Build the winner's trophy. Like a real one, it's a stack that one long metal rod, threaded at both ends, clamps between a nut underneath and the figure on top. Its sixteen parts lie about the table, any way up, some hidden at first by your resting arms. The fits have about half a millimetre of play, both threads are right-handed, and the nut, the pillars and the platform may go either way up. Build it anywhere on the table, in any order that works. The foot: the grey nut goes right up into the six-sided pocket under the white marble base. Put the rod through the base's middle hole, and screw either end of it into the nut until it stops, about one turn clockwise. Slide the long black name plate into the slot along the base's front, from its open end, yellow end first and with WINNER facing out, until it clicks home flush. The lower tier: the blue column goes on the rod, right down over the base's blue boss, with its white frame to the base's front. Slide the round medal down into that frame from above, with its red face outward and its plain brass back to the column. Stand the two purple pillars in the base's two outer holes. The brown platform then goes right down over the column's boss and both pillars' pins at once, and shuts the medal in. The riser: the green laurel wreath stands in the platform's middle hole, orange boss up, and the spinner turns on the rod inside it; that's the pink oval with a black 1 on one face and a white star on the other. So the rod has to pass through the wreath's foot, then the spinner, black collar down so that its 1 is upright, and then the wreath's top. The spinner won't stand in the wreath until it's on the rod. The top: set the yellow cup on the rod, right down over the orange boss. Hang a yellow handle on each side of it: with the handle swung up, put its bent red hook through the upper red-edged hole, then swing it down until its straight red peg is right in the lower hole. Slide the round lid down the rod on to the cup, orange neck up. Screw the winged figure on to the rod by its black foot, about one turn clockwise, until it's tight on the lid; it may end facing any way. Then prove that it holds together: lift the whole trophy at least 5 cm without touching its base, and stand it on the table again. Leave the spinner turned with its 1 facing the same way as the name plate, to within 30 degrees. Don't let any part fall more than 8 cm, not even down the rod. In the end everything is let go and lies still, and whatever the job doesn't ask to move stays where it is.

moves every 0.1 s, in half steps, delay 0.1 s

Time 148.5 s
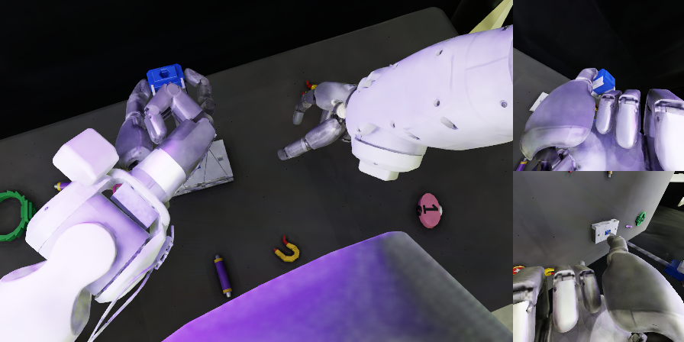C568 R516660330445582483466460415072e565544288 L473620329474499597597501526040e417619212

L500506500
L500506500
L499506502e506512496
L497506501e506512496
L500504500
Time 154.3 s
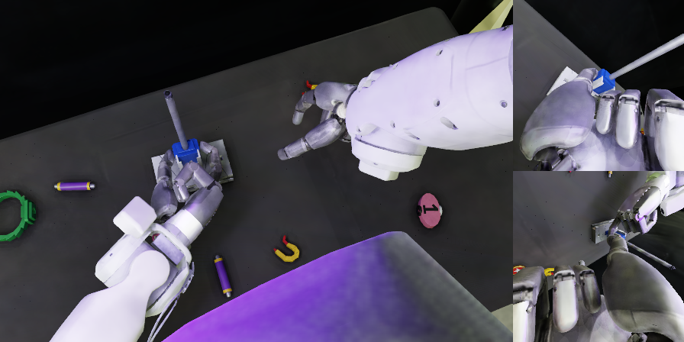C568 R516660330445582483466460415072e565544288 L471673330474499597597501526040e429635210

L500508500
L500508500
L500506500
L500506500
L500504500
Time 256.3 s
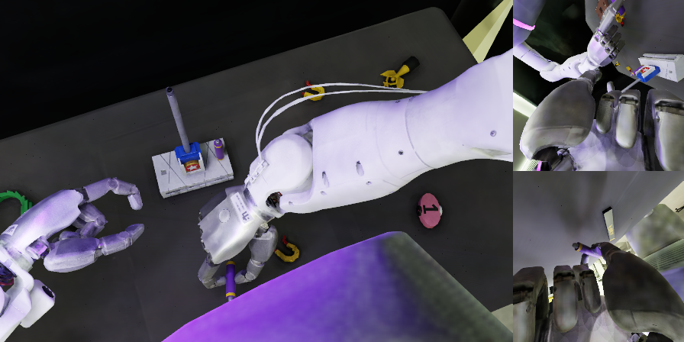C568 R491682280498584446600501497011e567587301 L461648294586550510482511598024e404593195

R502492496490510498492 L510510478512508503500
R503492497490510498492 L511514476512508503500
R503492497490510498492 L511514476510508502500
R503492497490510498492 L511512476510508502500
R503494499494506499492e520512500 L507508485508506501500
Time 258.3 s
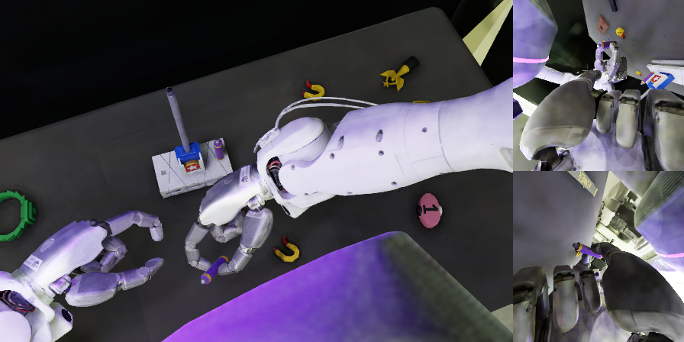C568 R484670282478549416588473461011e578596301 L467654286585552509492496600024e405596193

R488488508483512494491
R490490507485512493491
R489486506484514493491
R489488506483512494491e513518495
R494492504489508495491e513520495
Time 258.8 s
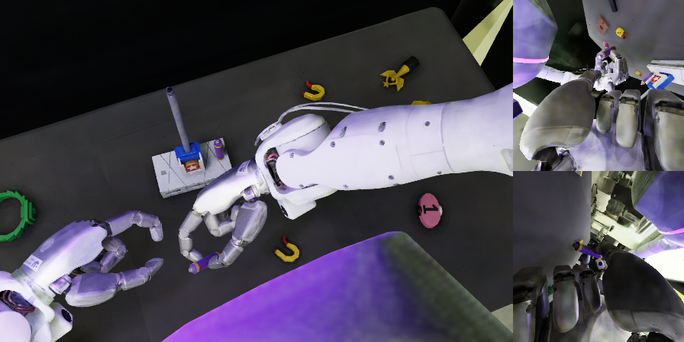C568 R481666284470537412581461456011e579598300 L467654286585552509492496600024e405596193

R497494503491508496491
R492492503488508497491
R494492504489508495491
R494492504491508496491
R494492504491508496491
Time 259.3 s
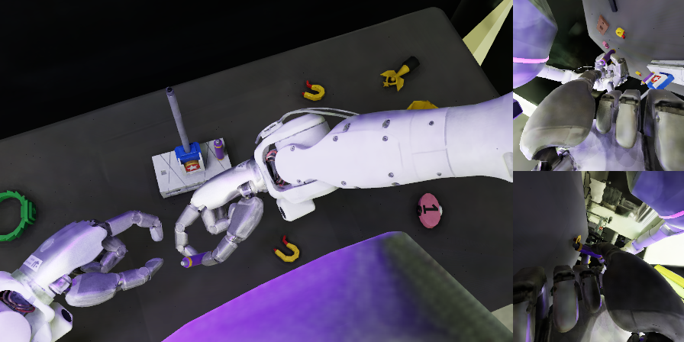C568 R479664285464530412576454454011e581601299 L467654286585552509492496600024e405596193

R497496503495504498491 Le502510495
R497496501495504498491 Le501510494
R495496502492506499491e506512496
R497496503492504499491e506514496
R497496503493504497491
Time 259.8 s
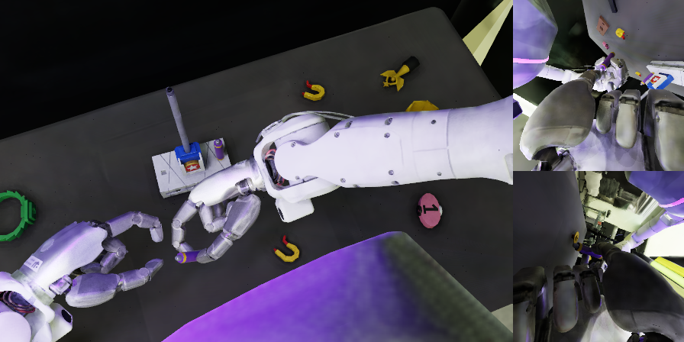C568 R478663286461525411573450454011e582602299 L467654285585552509492497600024e405597192

R497494503495506498491
R497496501495506498491
R497496503493506497491
R495494502493504497491
R497496503
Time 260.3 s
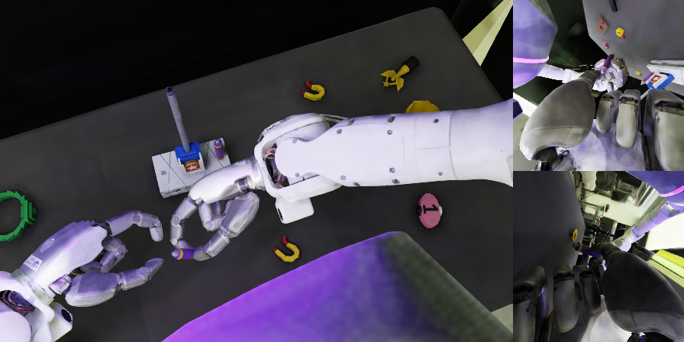C568 R477662287457521412569445453011e583603299 L467654286585552509492496600024e405597192

R497496503496504498491
R495496502495506498491
R497496503493506497491
R497496501494504499491
hold
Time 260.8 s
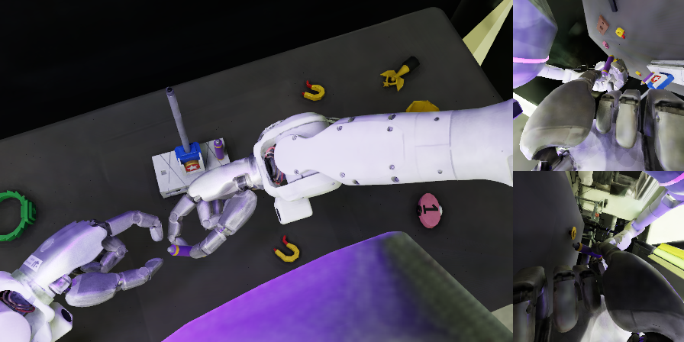C568 R476661287455518413567442453011e583603299 L467654286585552509492496600024e405597192

hold
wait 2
L506504501
L513508501
L514508502501500503500
L509504500
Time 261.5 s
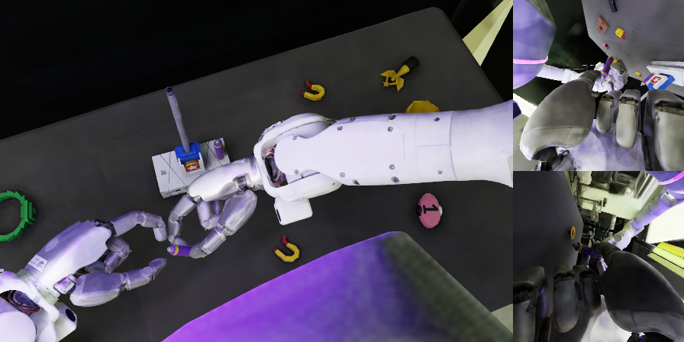C568 R476661287454518413567442453011e583603299 L469655286584553509492496600024e405598193

L506502501
L508504501
L511506501502498501500
L509506500
L506504501
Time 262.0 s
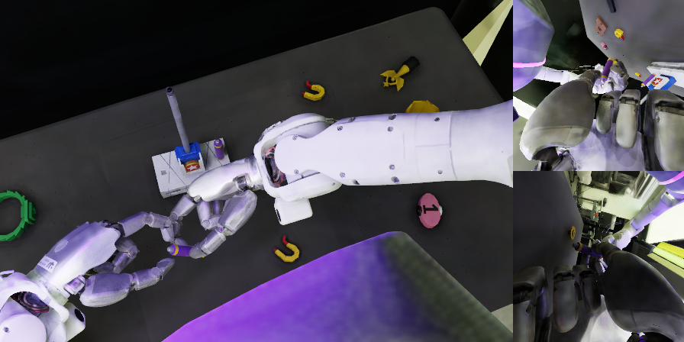C568 R476661287454518413567442453011e583603299 L471657286584553510491495599024e405598194

L506504501
L506504501
L506504501
L506504501
L506504501
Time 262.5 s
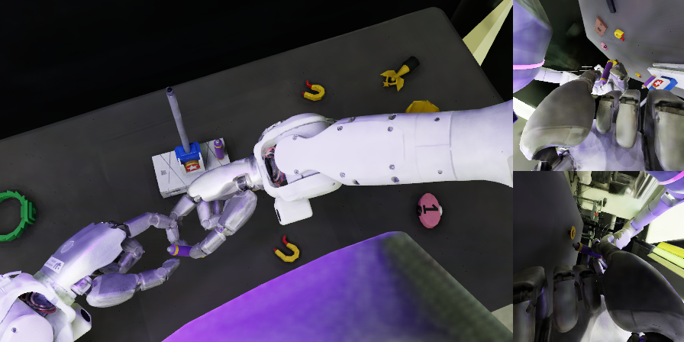C568 R476661287454518413567442453011e583603299 L472658286584553510491495599024e405599194

L506504501
L506504501
L506502501
L506502501
L506504501
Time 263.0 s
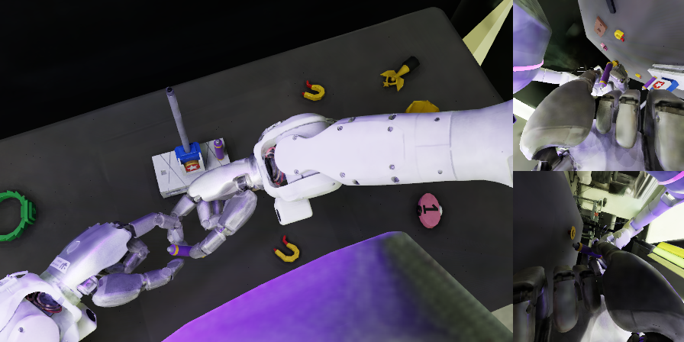C568 R476661287454518413567442453011e583603299 L474658286584553510491495599024e405600195

L506504501
L504502500499500502475
L502500501499500502475
L500500500500500500490e502508495
L500500500500500500490e502508495
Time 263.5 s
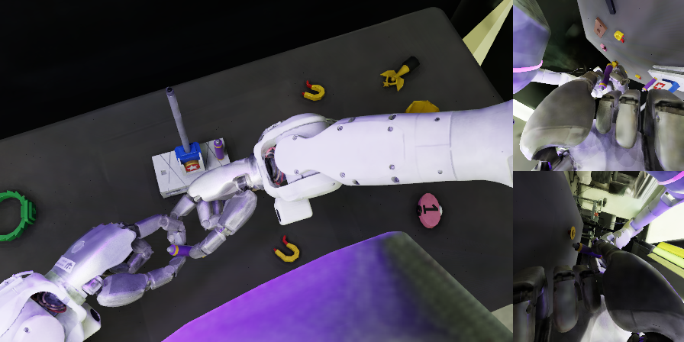C568 R476661287454518413567442453011e583603299 L475659286584554510491495599013e406600196

L500500500500500500490
hold
hold
hold
hold
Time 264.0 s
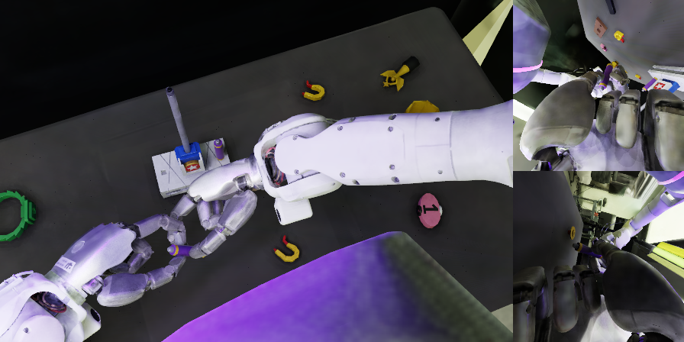C568 R476661287454518413567442453011e583603299 L475659286584554510491495599013e406601195

R500500500500500500517
R500500500500500500517
R500500500500500500513
hold
hold
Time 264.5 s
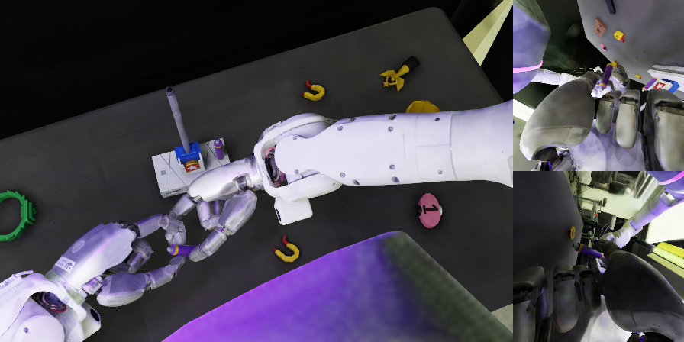C568 R476661287454518413567442453023e583603299 L475659286584554510491495599013e406601195

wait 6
R508498517e502496501
R523492546e508492501
R526490549e511492501
R513494524e506498501
R502498505
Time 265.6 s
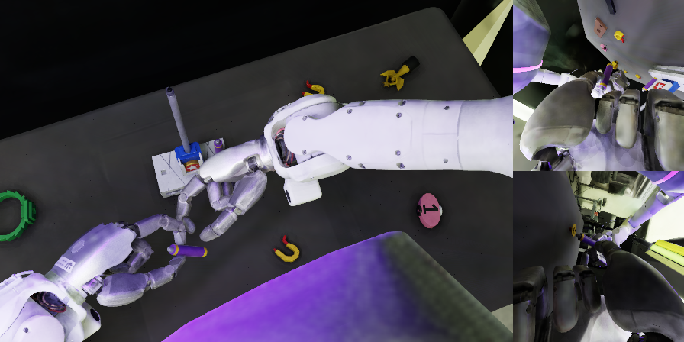C568 R480659294454517413567442453023e585603299 L475659286584554510491495599013e406601195

hold
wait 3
R502502505500504504500e509510495
R505508522503518517500e533534484
R518514548507536527500e561558468
R541520569513548530500e579566452
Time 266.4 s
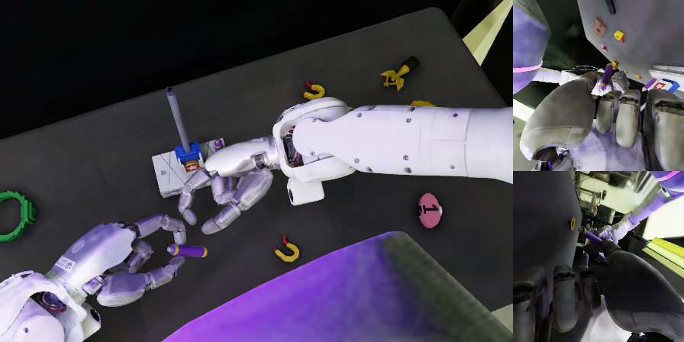C568 R481661300441514420566452443023e591608295 L475659286584554510491495599013e406601195

R562524581517552525500e582558445
R570524574519544517500e572542449
R554516546514528508500e546522466
R525506518505510502500e519506487
R505500504
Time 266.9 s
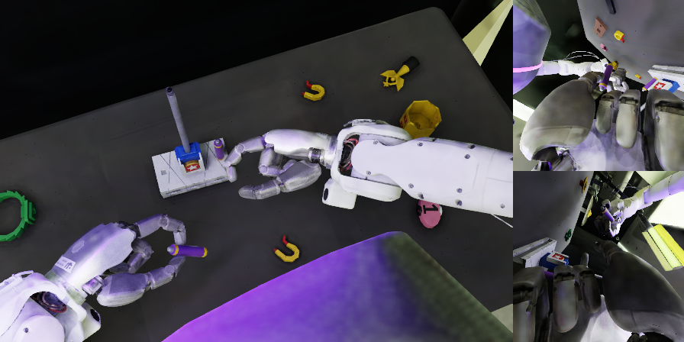C568 R494665314418512444550469419023e605618285 L475659286584554510491495599013e406601196

hold
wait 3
L494502513501504507490e502500510
L480508548503510528490e504502535
L460508592506512549490e509498563
L443496617508508561490e512492576
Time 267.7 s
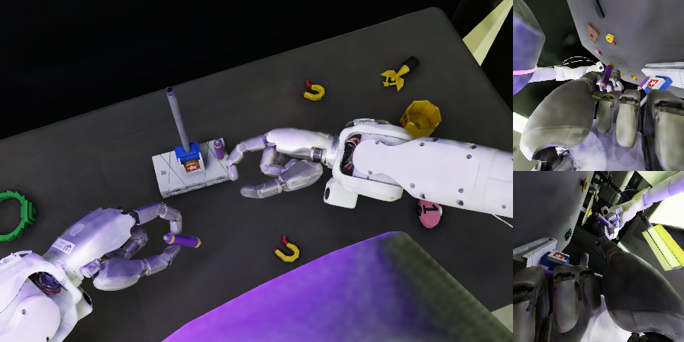C568 R494665314418512444550469419023e605618285 L470661296571570507498493600013e407601201

L437482614507502556490e514488570
L455480579505500537490e512490547
L484490530502500514490e504496520
L498498505
hold
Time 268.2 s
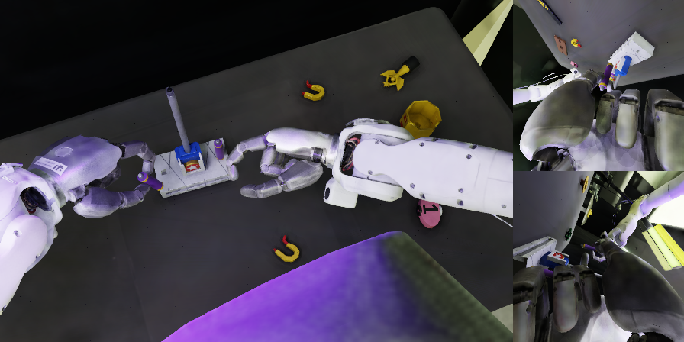C568 R494665314418512444550469419023e605618285 L460658312549587509502489599013e409599214

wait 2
L499512511498498504490e505502513
L498540534492496514490e518508543
L498564556487496525490e535512573
L501572566486496531490e547510585
L501560560490496531490e548506577
